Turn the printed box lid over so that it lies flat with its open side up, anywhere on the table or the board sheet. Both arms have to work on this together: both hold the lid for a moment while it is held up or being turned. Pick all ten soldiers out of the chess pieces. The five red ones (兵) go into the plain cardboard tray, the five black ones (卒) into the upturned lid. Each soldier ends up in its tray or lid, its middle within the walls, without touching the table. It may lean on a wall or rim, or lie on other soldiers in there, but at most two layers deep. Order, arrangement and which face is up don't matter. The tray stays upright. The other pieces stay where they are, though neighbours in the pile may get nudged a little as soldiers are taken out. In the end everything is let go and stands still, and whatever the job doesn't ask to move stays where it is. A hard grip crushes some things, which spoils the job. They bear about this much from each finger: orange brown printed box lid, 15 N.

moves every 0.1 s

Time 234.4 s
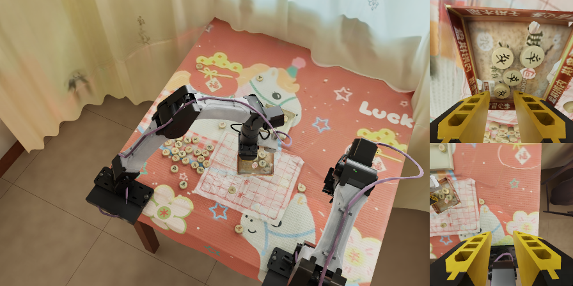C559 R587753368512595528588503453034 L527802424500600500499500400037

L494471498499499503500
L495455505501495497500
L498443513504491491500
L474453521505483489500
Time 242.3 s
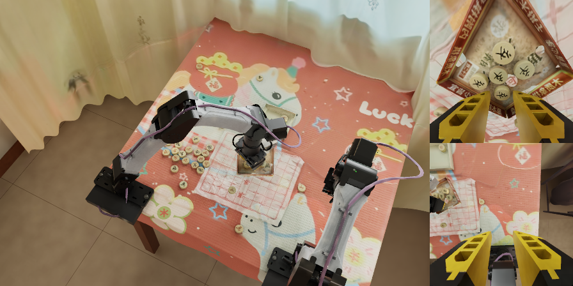C559 R587753368512595528588503453034 L528802413500600501564501423035

L500499500
hold
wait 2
L495488498499500503500
L490476497499500505500
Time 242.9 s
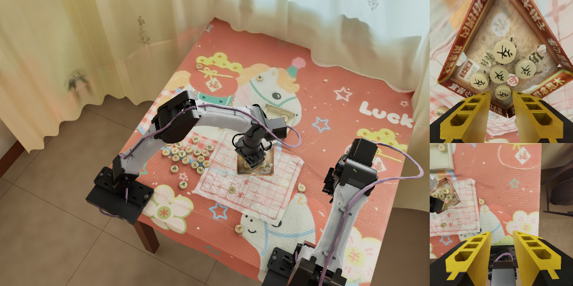C559 R587753368512595528588503453034 L528802413498600501564502423034

L501461496500501499511
L515448496502502491511
L508456479502507487506
L496465461502512486500
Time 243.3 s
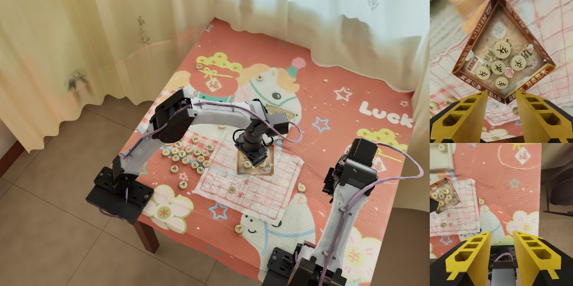C559 R587753368512595528588503453034 L527795411501600502563501422044

L482481446502515488500
L481494442502516489500
L484502451501514490500
L486504460501512492500
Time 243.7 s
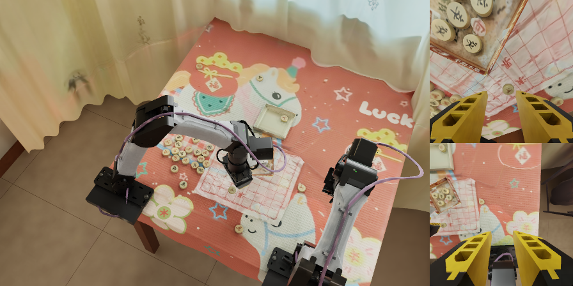C559 R587753368512595528588503453034 L516796393503600501549500413044

L498497477500508492500
L507491489500504491500
L512487497500501491500
L509486498501501492500
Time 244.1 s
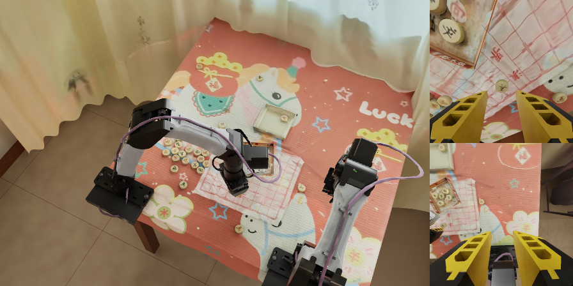C559 R587753368512595528588503453034 L515798389506600501545498411044

L507486498501501494500
L506487498500501495500
L505489499500501495500
L504493499501501497500
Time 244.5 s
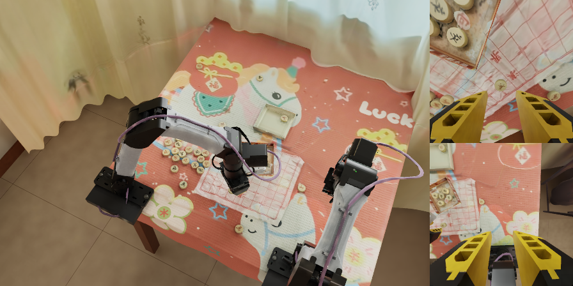C559 R587753368512595528588503453034 L516795389510599501545496411044

L502497499
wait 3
L498508499499501503500
L496516497498501505500
L494523498498501508500
L492530498499501510500
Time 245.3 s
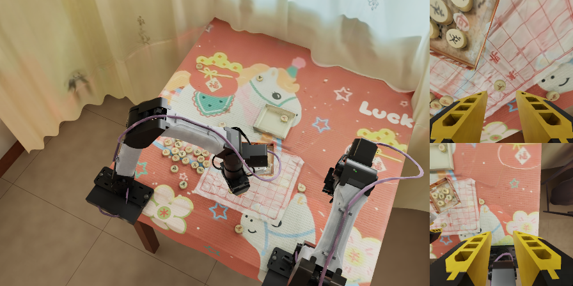C559 R587753368512595528588503453034 L516797389509600501545497411044

L491531498499501511500
L492526499499501509500
L494517499499500506500
L496512499499500504500
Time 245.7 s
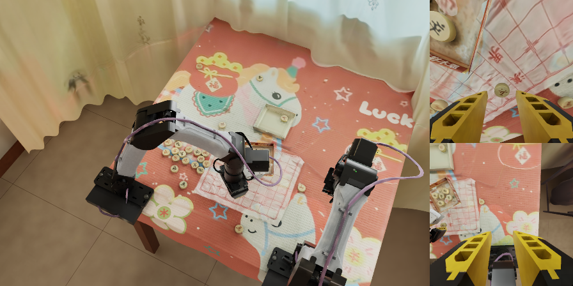C559 R587753368512595528588503453034 L514802389503600501544500410044

L497510499499500504500
L497510499499500504500
L497510499499500504500
L497510499499500504500
L497508499499500503500
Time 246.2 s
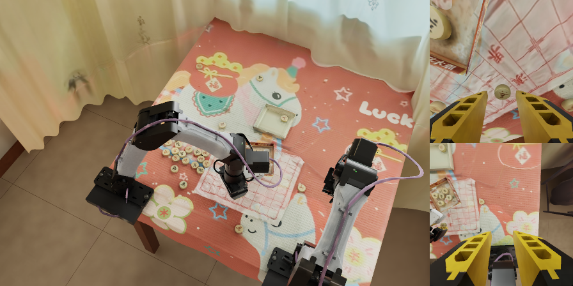C559 R587753368512595528588503453034 L514804389500600501544501410044

L499503499
hold
hold
hold
L500499499500501500473
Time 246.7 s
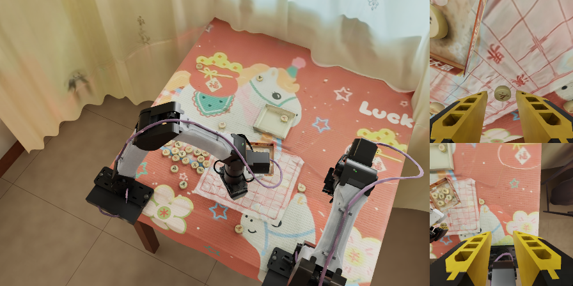C559 R587753368512595528588503453034 L514804389500600501544501410044

L500500500500500500473
L499500500500500500486
L499500500500500500493
L499500500500500500493
L499500500500500500493
L493488500500501503490
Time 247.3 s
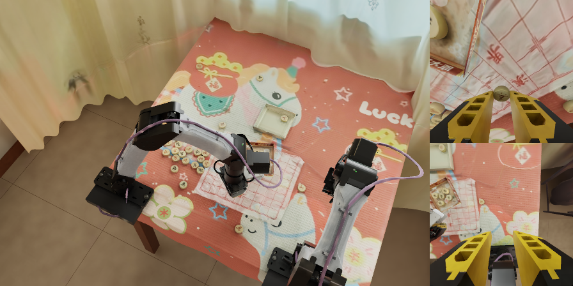C559 R587753368512595528588503453034 L514804389500600501544501410025

L488476501500501506490
L500462509502500501504
L514452516503499495500
L526454534506496489490
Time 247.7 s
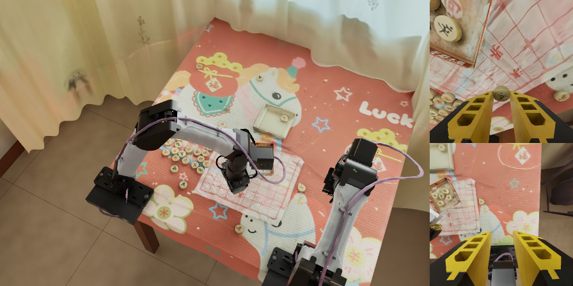C559 R587753368512595528588503453034 L516796390498600501544501410025

L531459552509492486490
L535468570512488485504
L539473578513487484500
L545479581514486483490
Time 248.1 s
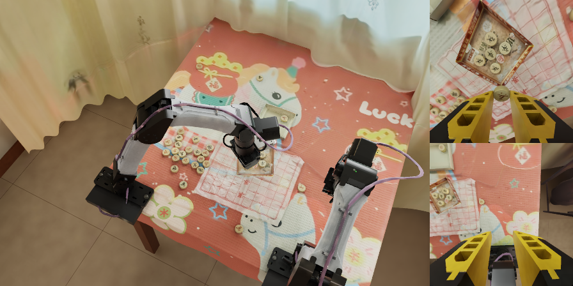C559 R587753368512595528588503453034 L527786409513599509555501417025

L548487582515486484490
L548496582515486485504
L548499583515486484500
L549499583515486483490
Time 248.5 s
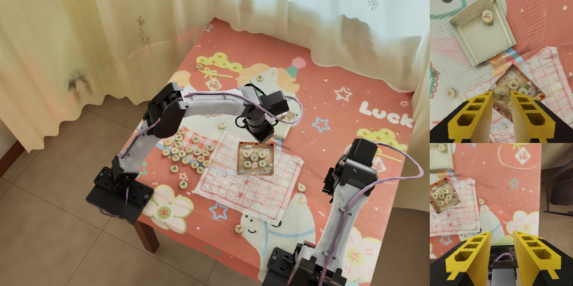C559 R587753368512595528588503453034 L540786433523595523567501426025

L551497583515487481490
L546509571513489484504
L538522559511492487500
L523534538508495494490
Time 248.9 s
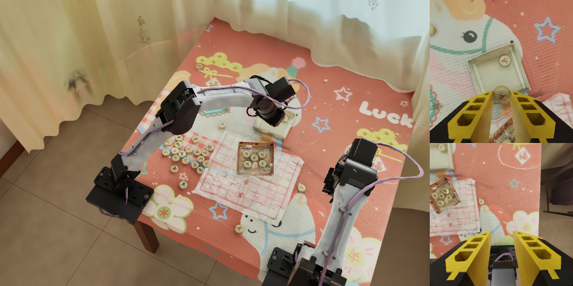C559 R587753368512595528588503453034 L552793452531589533574499433025

L513539524505497497490
L510525517504498498504
L509512516505498496500
L507502515505498496490
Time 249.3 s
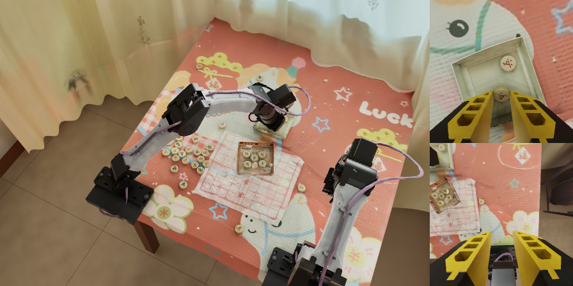C559 R587753368512595528588503453034 L554802454530589533575500433025

L507497514505498496490
L505497514504498497504
L504498513504498497500
L504498513504498497490
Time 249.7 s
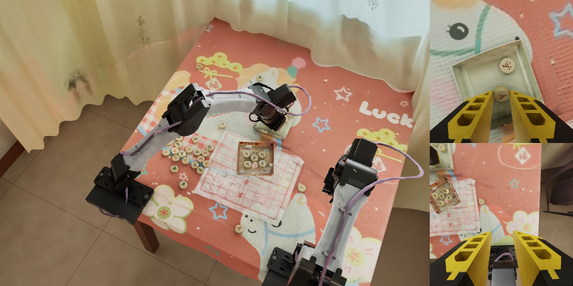C559 R587753368512595528588503453034 L554802454531589534574500433025

L503498513504497497490
L503499511504498498504
L502500508503498499500
L502500503501499499490
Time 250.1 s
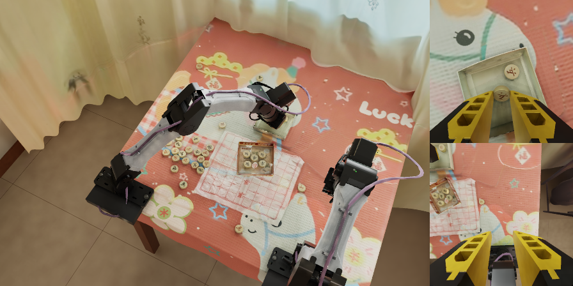C559 R587753368512595528588503453034 L555802457532587537576500435025

L501499501
L501497500500500499504
L501498500
L500498500500500500490
